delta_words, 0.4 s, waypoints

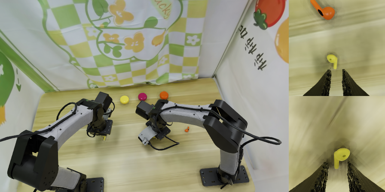R 57 841 301, 2 100 -1, -65 2 76, 29. L -199 806 294, 0 100 -1, 99 0 -11, 19. Camera 855, -1 85 53, 100 1 0

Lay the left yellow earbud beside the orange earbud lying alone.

R right 1 down 6 near 3 ccw 1 close 11 L right 0 tipaway 0 close 1
